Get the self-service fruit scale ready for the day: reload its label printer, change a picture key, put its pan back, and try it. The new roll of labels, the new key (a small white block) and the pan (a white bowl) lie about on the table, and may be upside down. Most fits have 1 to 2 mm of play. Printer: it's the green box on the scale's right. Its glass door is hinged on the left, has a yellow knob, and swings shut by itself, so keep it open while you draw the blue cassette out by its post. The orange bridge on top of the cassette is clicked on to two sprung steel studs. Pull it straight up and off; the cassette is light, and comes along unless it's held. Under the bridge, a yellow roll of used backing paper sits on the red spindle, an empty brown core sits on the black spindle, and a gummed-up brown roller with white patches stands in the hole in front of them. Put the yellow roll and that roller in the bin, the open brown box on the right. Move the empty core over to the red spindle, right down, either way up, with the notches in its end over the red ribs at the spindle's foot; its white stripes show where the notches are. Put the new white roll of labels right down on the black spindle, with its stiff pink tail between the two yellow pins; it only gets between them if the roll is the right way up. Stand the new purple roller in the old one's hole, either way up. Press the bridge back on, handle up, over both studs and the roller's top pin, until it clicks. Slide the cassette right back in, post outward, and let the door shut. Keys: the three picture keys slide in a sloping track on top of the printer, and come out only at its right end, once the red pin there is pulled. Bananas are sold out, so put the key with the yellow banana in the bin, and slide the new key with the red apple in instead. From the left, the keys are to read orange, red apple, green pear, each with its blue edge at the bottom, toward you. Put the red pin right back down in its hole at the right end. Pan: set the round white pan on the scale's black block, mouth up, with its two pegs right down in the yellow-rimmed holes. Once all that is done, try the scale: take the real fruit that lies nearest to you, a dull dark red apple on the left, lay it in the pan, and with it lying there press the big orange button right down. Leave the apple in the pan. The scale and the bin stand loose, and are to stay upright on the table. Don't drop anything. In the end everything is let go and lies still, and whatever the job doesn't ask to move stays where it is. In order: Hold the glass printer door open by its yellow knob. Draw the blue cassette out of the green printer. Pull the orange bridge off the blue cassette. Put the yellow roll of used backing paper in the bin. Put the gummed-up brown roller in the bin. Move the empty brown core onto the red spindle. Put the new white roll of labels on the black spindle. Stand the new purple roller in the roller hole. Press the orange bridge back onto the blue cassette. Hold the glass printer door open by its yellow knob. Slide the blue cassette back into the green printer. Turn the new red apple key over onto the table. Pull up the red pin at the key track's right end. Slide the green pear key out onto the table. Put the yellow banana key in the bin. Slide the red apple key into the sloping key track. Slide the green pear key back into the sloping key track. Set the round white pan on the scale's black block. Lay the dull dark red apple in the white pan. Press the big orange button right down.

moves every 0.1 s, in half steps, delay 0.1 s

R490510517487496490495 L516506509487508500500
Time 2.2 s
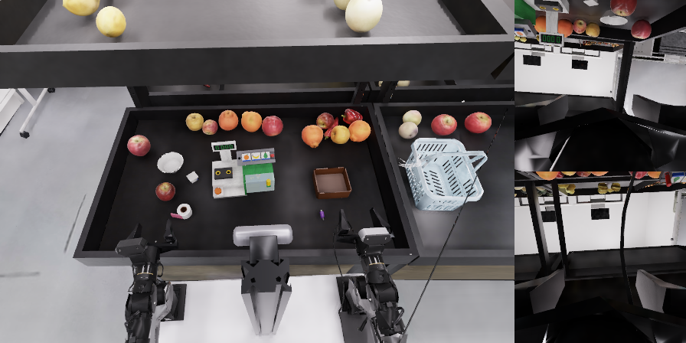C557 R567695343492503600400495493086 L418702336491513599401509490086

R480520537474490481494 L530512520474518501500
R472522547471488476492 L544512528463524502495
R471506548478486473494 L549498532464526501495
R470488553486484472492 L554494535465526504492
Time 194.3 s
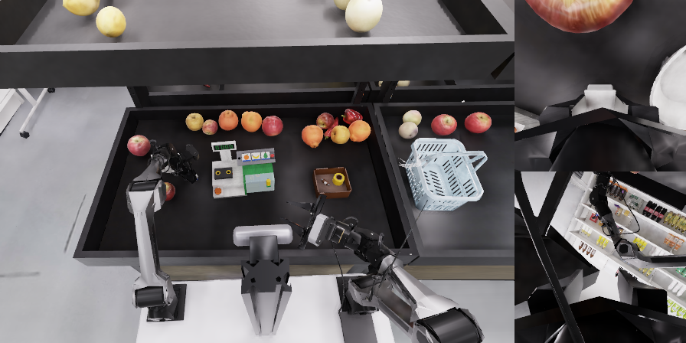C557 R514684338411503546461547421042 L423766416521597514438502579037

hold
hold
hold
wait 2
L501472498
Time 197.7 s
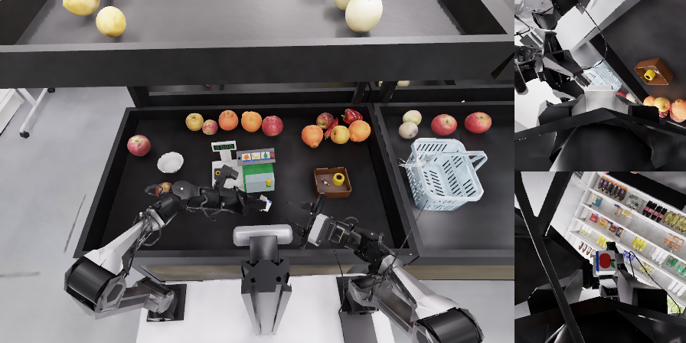C557 R514684338411503546461547421042 L500683342590542513460566564037

L514506508486496492490
L512506507486498492490
L511506506486498492490
L511506506488498496490
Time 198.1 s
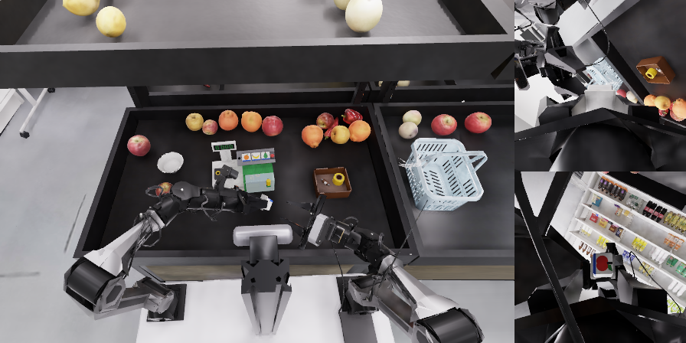C557 R514684338411503546461547421042 L500683343590541514460568561037

L508508503491500498490
L506504499
hold
L501496498
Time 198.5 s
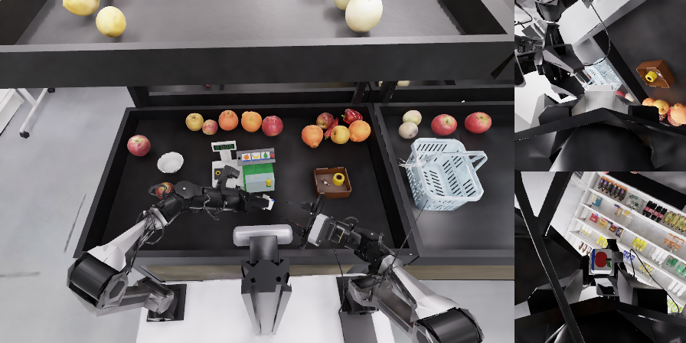C557 R514684338411503546461547421042 L501684344590541513460570558037

hold
hold
hold
hold
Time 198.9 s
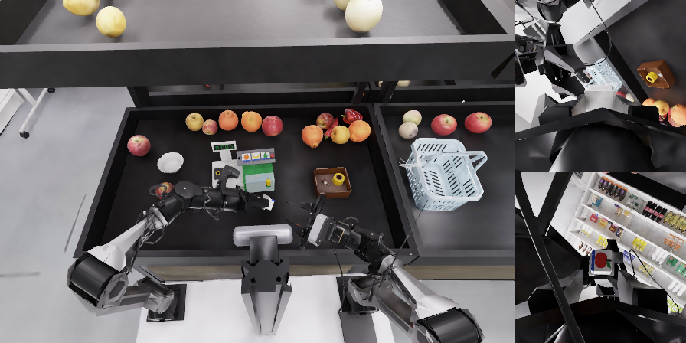C557 R514684338411503546461547421042 L501684344590541512460571558037

hold
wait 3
R485500506499498502500
R470502513
R478500513
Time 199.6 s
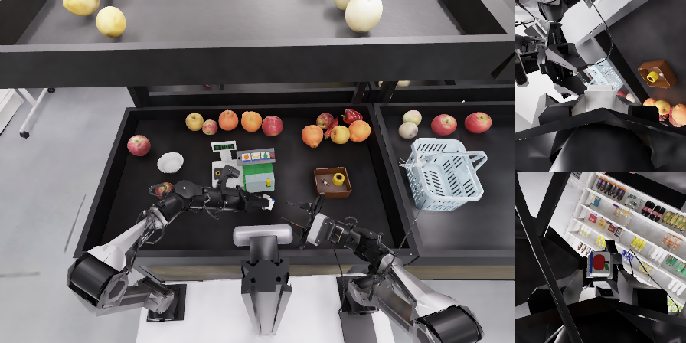C557 R511685338410504544462546419042 L501683343591541512460571558037

R480496517503500500500
R478496516
R475494514
R484492508
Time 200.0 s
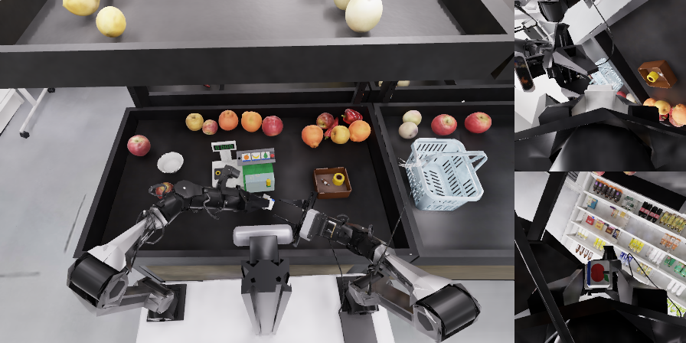C557 R508686341410505544463545419042 L501683343591541512460571558037

R487492508
R486490505
R484490505505498504500
R484488505505496504500
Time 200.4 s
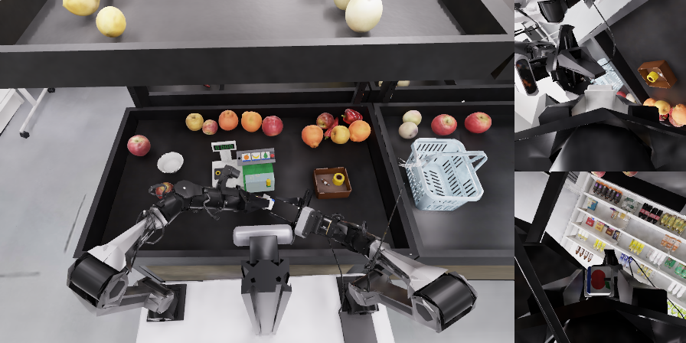C557 R505687343411506544463544418042 L501684343591541512460571558037

R483488502506496502500
R486484499508496503500
R491482496508496503500
R496484495508498503500
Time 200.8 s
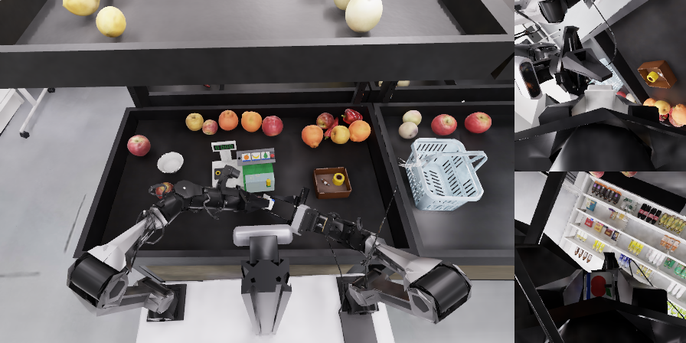C557 R503687344410507544463544418042 L501684343591541512460571558037

R499484494506498505500
R499486494506498502500
R500486493506498502500
R499486492505498504500
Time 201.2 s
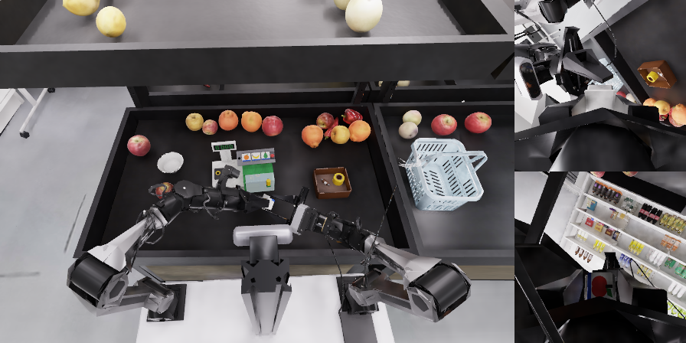C557 R503687345410506544463544418042 L501684344591541512460571558037

R499488494505498504500
R499488494
R501488496
R501492496
R500496497
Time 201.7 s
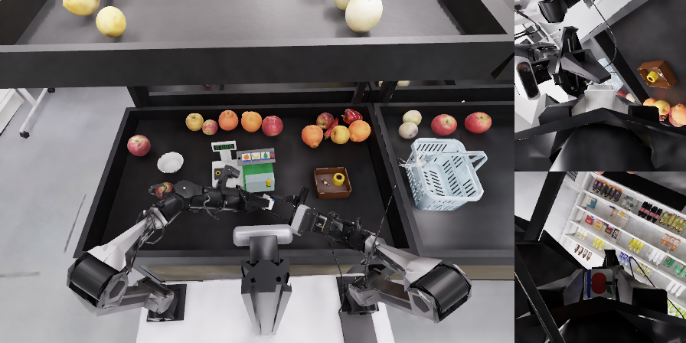C557 R503686344410505543463545419042 L501684344591541512460571558037

hold
hold
hold
R500502500500500500460
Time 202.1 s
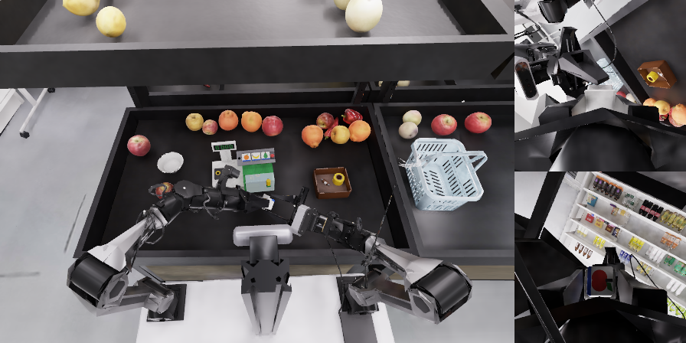C557 R503686344410504543463545419042 L501684344591541512460571558037

R500502500500500500460
R500502500498500499471
R500502500498500499471
R500502500498500499471
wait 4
L500502500500500500516
L500502500500500500516
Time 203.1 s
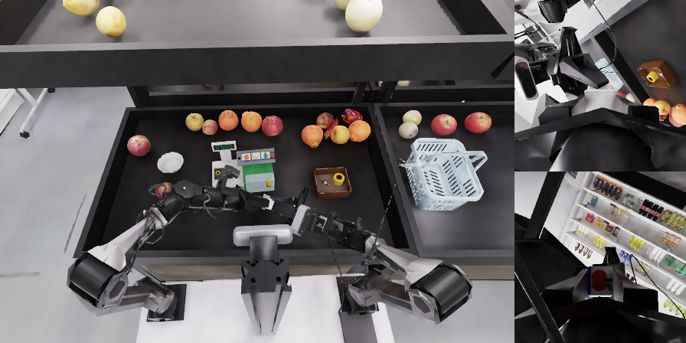C557 R503685344410504543463545419029 L501684343591541512460571558039

L500500500501500498513
hold
hold
hold
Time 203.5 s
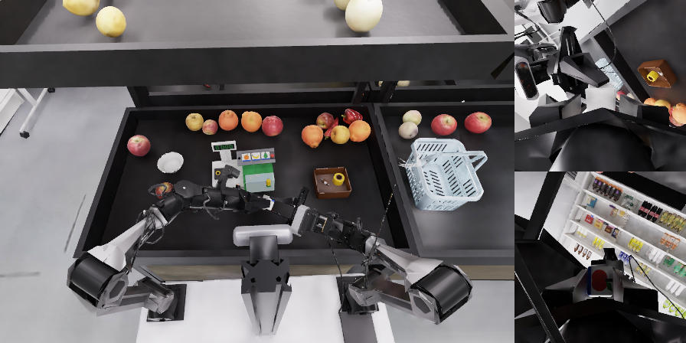C557 R503686344410505543463546419029 L501683344591541512460570559052

hold
hold
hold
hold
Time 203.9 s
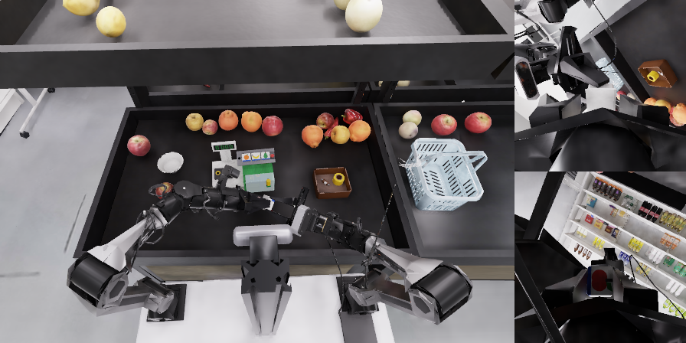C557 R503686344410505543463546419029 L501684344591540512461571559052

hold
R506482525492512507490
R511466548485524514490
R516462565477534518490
R520464570471538518490
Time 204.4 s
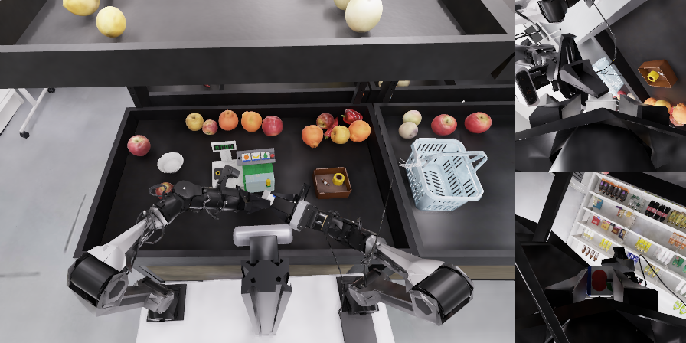C557 R504682349414503551454539420029 L501684344591540512461571559052

R522476567467536518490
R523484562465534516490
R524492555464532515490
R523496550464530515490
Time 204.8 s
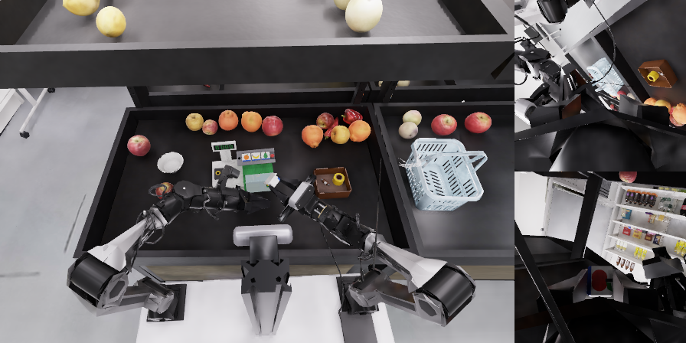C557 R508680360427508568435519427029 L501684343591540512461571559052

R522502544464526515490
R521506538464524515490
R518510533464522515490
R517516530462520514490
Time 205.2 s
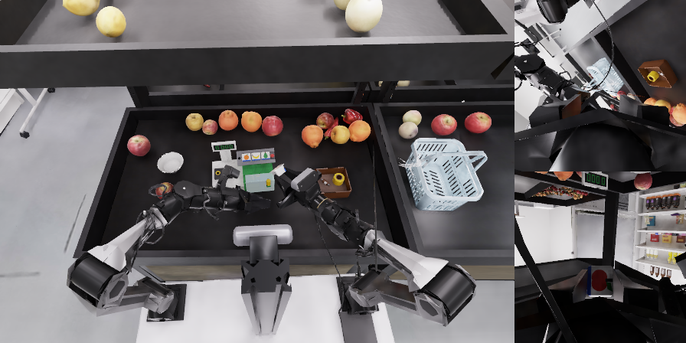C557 R512680367438518576422496437029 L501684343591540512461571559052

R514522528462518514490
R512526524460518513490
R512530524462518511490
R513532522462518511490
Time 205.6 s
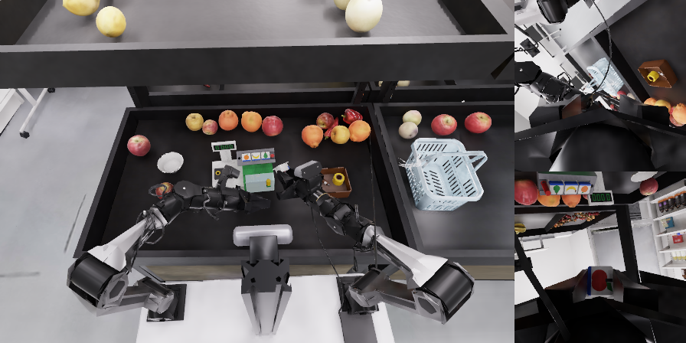C557 R514684370443529577418477448029 L501684343591540512461571559052

R513534520462518511490
R512536517462516511490
R510538513461518508490
R510540513461518508490
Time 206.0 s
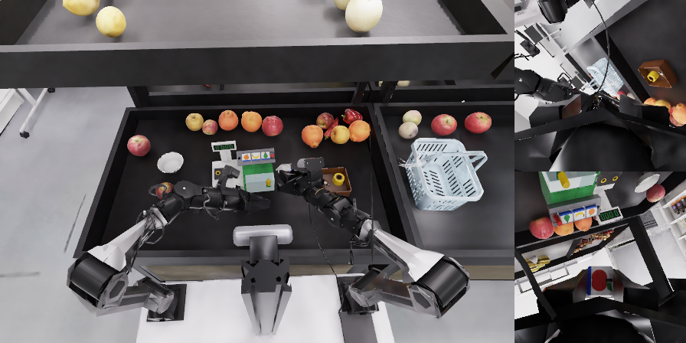C557 R516690372450545574416456469029 L501684343591540512461571559052

R509542512462518507490
R508546509461520506490
R507548508462520504490
R508550506462518501490
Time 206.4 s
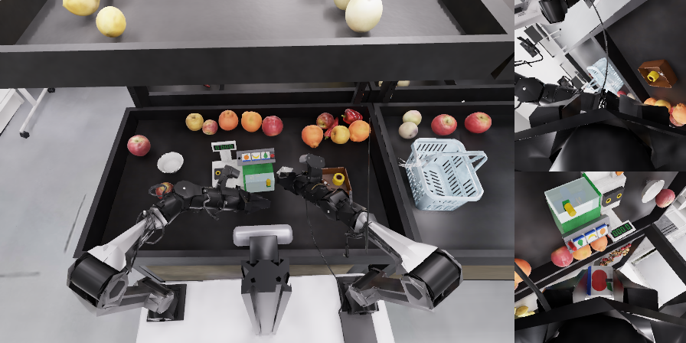C557 R517697373455559567417445492029 L501684343591540512461571559052

R506550505462516501490
R506552502462516501490
R503552500459518502490
R504554498459516502490
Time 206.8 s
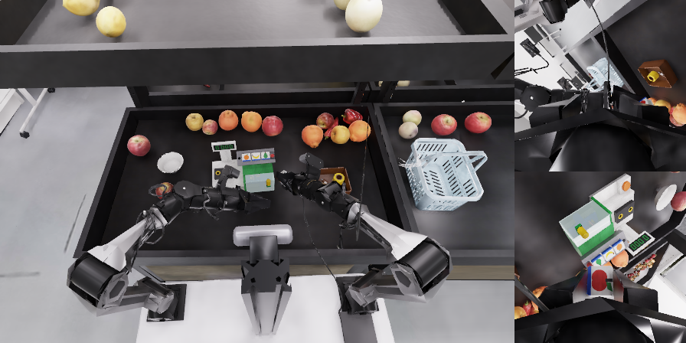C557 R516705373459571557420442515029 L501684343591540512461571559052

R502554497458516503490
R502556494458514503490
R502556491456514505490
R502556491455514504490
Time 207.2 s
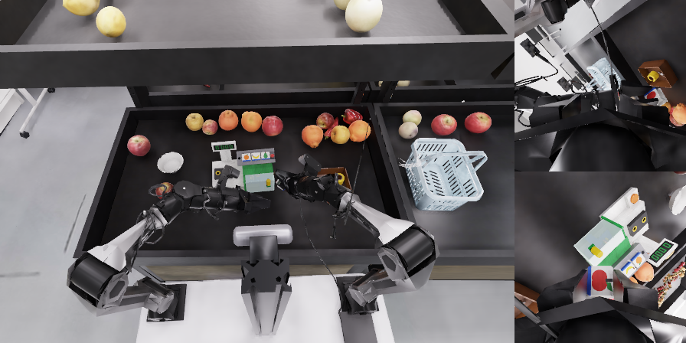C557 R515713373460581543426444537029 L501684343591540512461571559052

R501554488455514504490
R498554486454512505490
R499554482452512507490
R497554480452512507490
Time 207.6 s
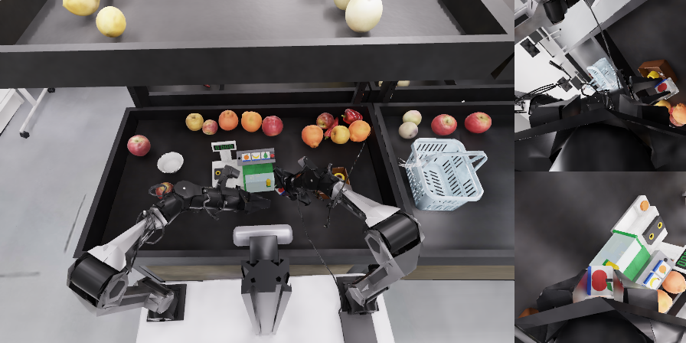C557 R514721374459587528435451558029 L501684343591540512461571559052

R497552478451510508490
R496550475451510508490
R495548474450510510490
R493546470449510512490
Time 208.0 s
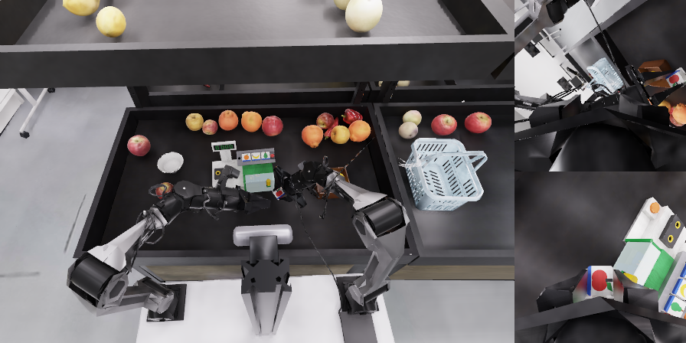C557 R512730374456589513445462574029 L501684343591540512461571559052

R491544468448510513490
R491544466446508515490
R490542463446508515490
R488540459445508516490
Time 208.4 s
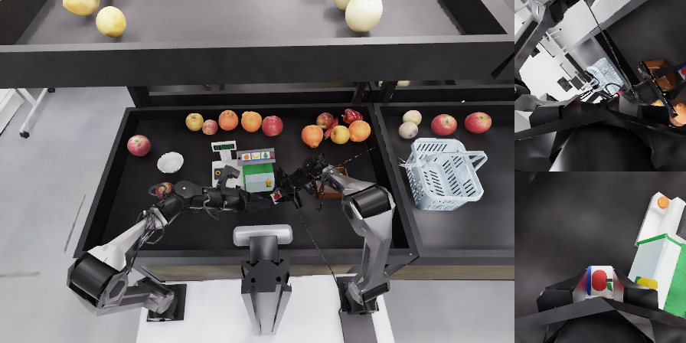C557 R510739375450587498457477587029 L501684344591540512461571559052

R486536459444508518490
R486532459444508521490
R490532457454502518490
R491528456466496515490
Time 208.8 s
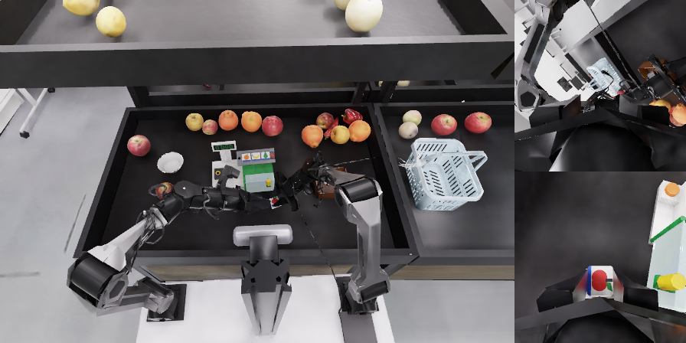C557 R509748376444582488468492594029 L501684344591540512461571559052

R492518454475492514490
R491504456480488513490
R493498460484488511490
R494494461487486510490
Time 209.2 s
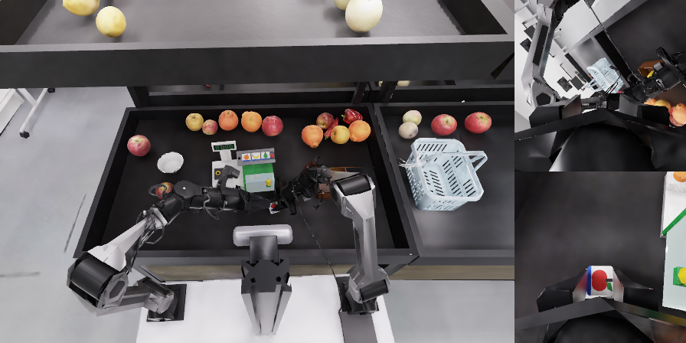C557 R508756375442580483471500596029 L501684344591540512461571559052

R494492461488486509490
R494490461490486510490
R494488461489486512490
R493490460487486510490
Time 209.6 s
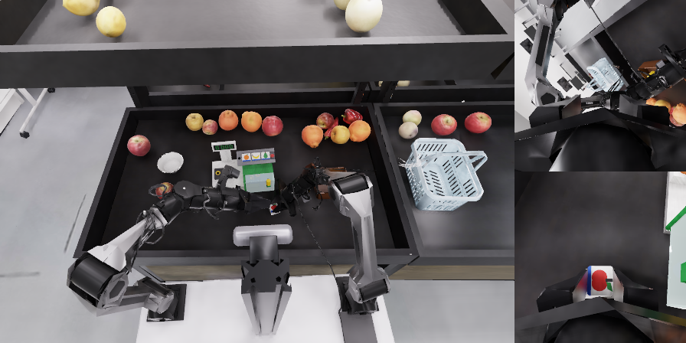C557 R508759375442580483471499596029 L501684344591540512461571559052

R494490458487486510490
R494484458487486510490
R493476460489486512490
R493472460489486512490
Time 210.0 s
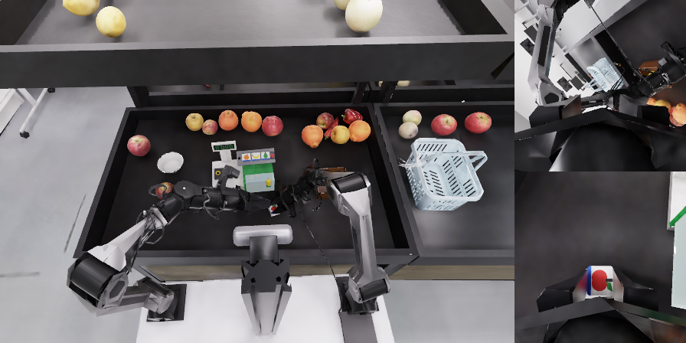C557 R509762375442580483471499596029 L501684344591540512461571559052

R494470458487486510490
R494470458487486510490
R492470457487488510490
R494472458487488510490
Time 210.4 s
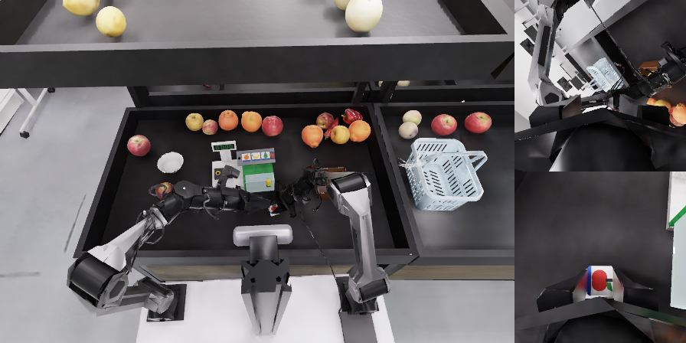C557 R508761375442580483470499595029 L501684344591540512461571559052

R493474462487488510490
R494478471490492507490
R494484478491494506490
R496490485495496504490
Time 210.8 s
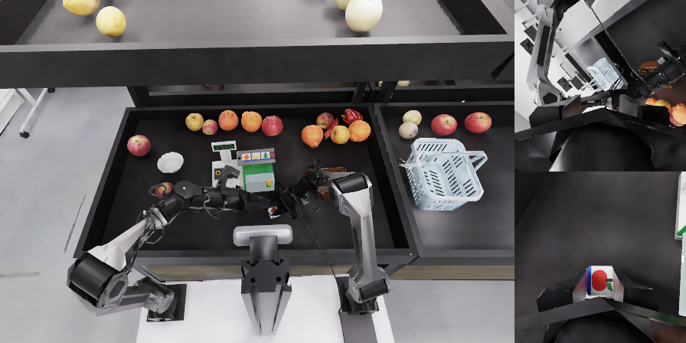C557 R508758371440577477467502594029 L501684344591540512461571559052

R499496492
R501500496
hold
hold
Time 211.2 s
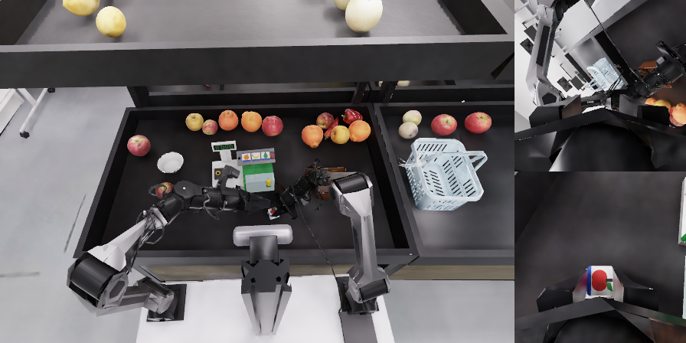C557 R508758370440576476466503594029 L501684344591540512461571559052

hold
L474490495
L446478492
L448478489
L453486492500504510500
L458496503501504518500
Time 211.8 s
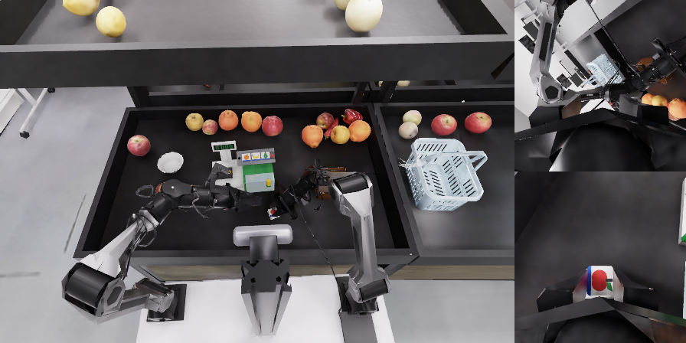C557 R508758370440576476466503594029 L494680344591540514460571558052

L476510529504502531500
L497524548507502540500
L512536561509498544496
L517544568512494544500
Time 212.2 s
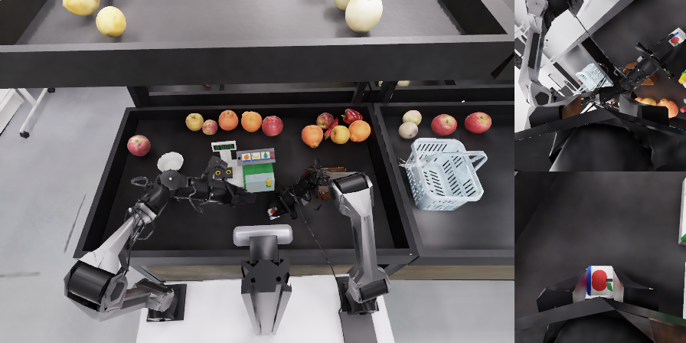C557 R508758370440576476466503594029 L492683348582556512450561562050

L516544575518490543495
L517540580522488541500
L516538585526486539495
L517534588530486537500
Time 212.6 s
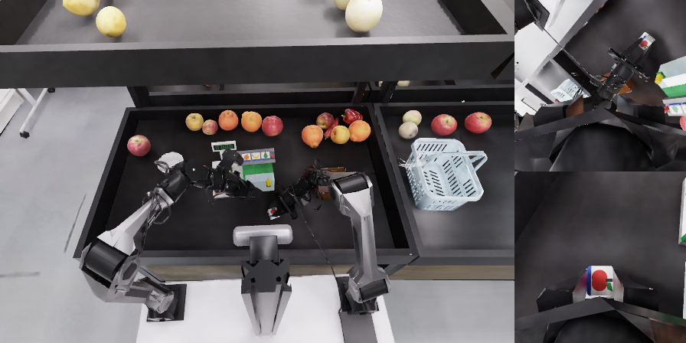C557 R508758370440576476466503594029 L495691358566573516436543564044

L517530590535486534500
L518524596539486532500
L520520600543486530495
L520518603548486529495
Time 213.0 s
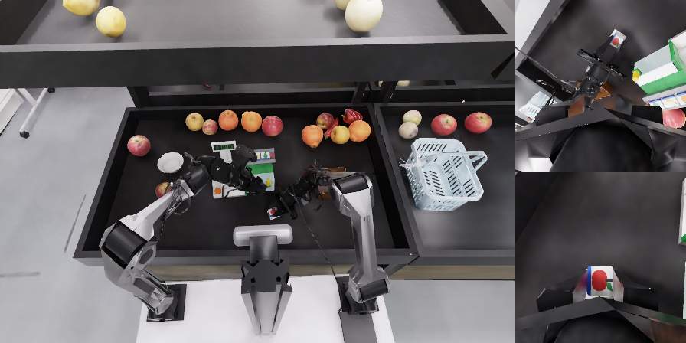C557 R508758370440576476466503594029 L498701368549583526427523565040

L521512606551488526495
L524506608555492524500
L520486587548496513500
L522482587549500512500
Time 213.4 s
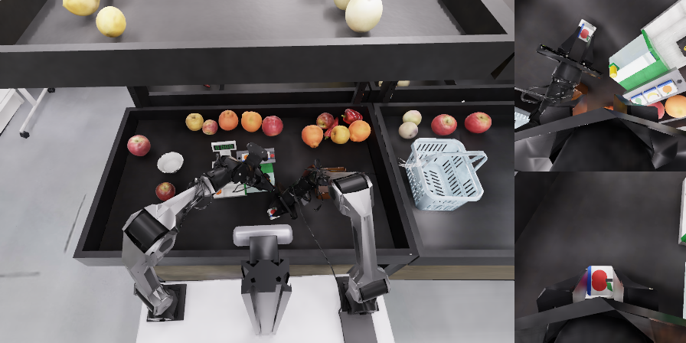C557 R508758370440576476466503594029 L500711380532586540422500562036

L528480593552502511500
L528472583550504507500
L531472586551508508492
L536472592554512508492
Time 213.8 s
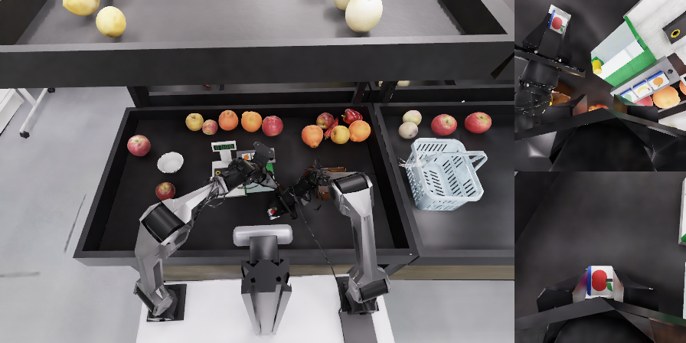C557 R508758370440576476466503594030 L501717389524583550421486560032

L536462582549512504500
L539464582550516503500
L543462582550520503500
L546460582550522503500
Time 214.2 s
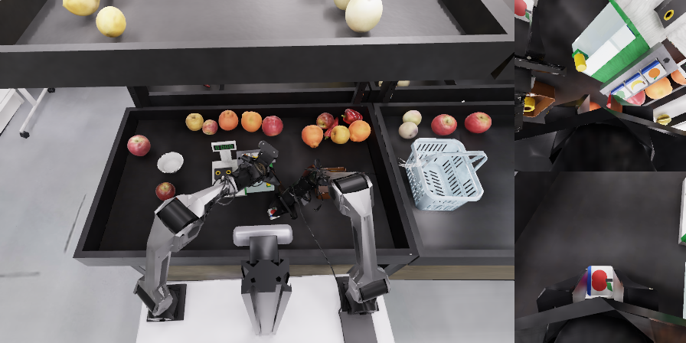C557 R508758370440576476466503594030 L503724400519577561423473558029

L543454572546522502500
L539448562541520498500
L533444552535520496500
L532440544531520496500
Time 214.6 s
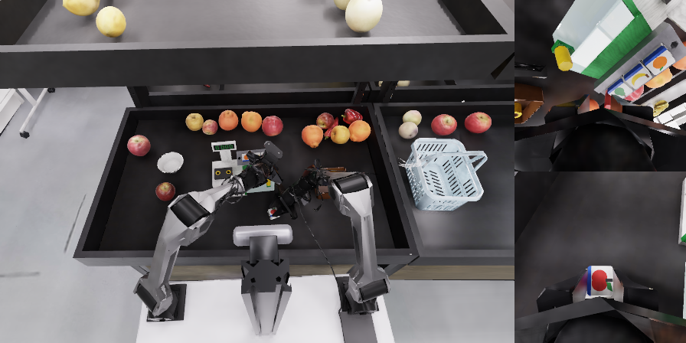C557 R508758370440576476466503594030 L506729408519571568426465558029

L531438538530520497500
L529434534528518496500
L530432530528518496500
L530432530528518496500
